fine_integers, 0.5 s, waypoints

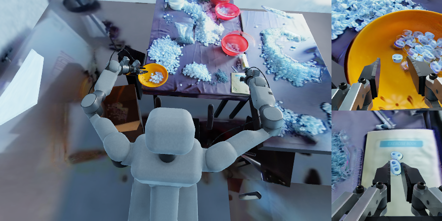R 738 -558 66, 69 -4 -72, -6 -100 0, 16. L 751 217 75, 48 -63 -62, -80 -60 -1, 35. Camera -180 2 1174, 46 2 -89, 7 -100 1
73804,-55781,6573,28910,-898,11653,1634,75082,21700,7498,22563,-11285,11025,3463

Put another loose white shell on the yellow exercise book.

73899,-55297,3659,29001,-761,11700,0,75078,21713,7470,22544,-11301,11026,3542
